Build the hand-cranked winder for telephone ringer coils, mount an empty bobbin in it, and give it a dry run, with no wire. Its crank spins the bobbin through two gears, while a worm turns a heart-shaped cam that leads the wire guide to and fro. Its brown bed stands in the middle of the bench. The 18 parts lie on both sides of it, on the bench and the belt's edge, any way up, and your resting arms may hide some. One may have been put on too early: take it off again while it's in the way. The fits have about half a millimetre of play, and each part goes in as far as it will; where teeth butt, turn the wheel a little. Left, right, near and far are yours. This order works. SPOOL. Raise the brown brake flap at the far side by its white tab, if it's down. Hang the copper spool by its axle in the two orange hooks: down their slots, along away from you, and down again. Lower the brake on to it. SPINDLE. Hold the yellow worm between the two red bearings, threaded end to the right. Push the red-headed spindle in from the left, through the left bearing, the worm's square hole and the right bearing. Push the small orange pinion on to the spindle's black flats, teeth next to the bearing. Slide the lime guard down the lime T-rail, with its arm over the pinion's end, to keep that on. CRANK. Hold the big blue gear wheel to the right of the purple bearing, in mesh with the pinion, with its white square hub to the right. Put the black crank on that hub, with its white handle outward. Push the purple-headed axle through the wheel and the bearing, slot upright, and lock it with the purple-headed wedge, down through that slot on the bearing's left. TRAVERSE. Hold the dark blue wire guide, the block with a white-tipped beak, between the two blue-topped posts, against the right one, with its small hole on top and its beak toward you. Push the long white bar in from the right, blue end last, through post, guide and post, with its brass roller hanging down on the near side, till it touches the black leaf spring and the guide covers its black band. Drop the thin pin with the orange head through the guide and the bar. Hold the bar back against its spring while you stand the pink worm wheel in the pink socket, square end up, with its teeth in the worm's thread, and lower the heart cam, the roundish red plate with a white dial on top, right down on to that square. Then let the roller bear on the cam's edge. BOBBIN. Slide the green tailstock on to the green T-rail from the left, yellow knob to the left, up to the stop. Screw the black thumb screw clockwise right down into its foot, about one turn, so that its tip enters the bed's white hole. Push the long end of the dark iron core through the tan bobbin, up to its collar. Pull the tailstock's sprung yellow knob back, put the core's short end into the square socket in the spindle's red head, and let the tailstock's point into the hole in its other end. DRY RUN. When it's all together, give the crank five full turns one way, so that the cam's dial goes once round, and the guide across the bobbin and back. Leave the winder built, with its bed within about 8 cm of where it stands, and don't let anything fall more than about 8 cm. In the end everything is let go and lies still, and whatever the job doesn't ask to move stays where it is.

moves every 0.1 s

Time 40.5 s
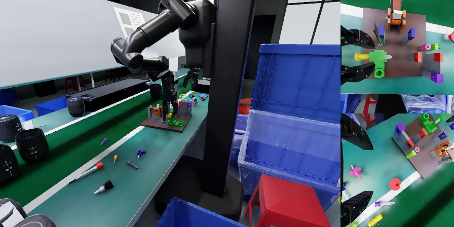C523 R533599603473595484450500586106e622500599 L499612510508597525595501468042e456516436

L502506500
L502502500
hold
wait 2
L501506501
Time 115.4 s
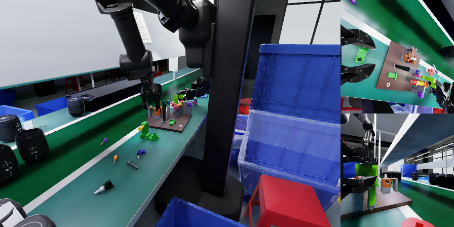C523 R510600573423496436497600498032e598533594 L473590479500582557600500500044e462459413

R501505499501497497490
R502505500502498498490
R502505500
R502505500
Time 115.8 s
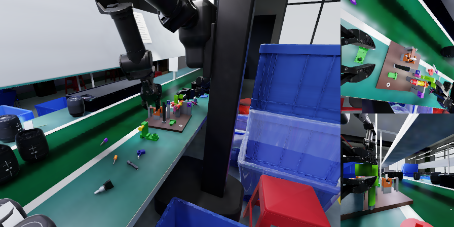C523 R510600573425497434498600498032e598532595 L473590479500582557600500500044e462459413

R502505500
R503505500
R502505500
R502505500
R502505500
R502505500
R502505500
R502505500
R502505500
R502505500
R502505500
R501501500
R500498499500500500490
R500495500
R500492500
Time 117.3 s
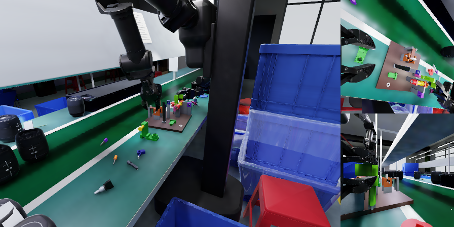C523 R510600572425498434498600499032e599532595 L473590479500582557600500500044e462459413

R500493500
R500496501
hold
R499498500
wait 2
R501499501501500500490
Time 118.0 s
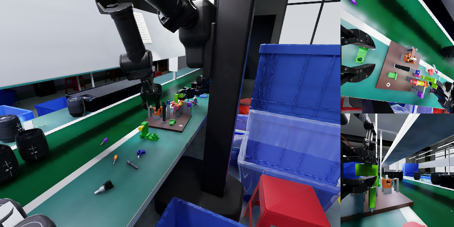C523 R511599572425498434498600499032e600531595 L473590479500582557600500500044e462459413

R503500502502499499490
R503500502
hold
hold
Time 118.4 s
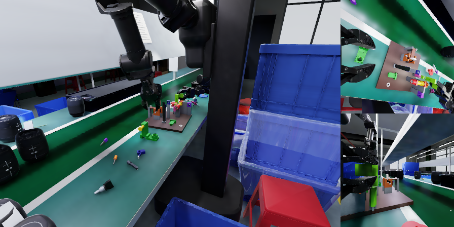C523 R511599573425500434499600501032e600531596 L473590479500582557600500500044e462459413

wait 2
R499501500
R499502500
R499505500
R500508499
R499508499
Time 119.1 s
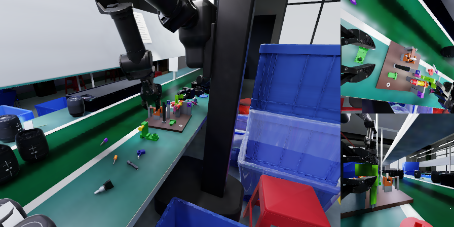C523 R511601573425500433499600501032e599531596 L473590479500582557600500500044e462459413

R499507499
R499504499
hold
hold
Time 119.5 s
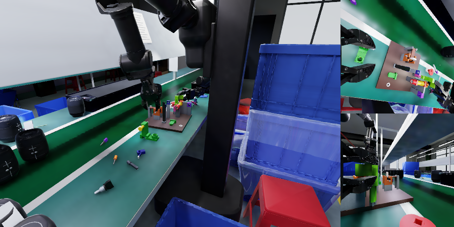C523 R511602573425500434499600501032e598532596 L473590479500582557600500500044e462459413

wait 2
R499503500
R500507500
R500514500
R499518500
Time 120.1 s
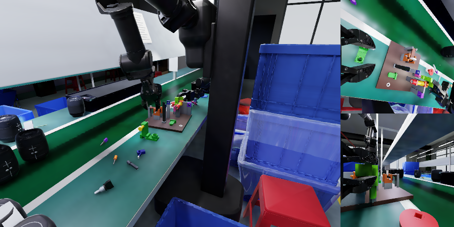C523 R511606573425499433499600501032e595534596 L473590479500582557600500500044e462459413

R499516500
R499512500
R499507500
R500504500
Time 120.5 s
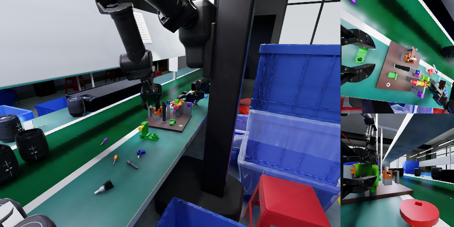C523 R511610573425500433499600501032e591536595 L473590479500582557600500500044e462459413

R500502500
hold
hold
hold
R500501500500500500520
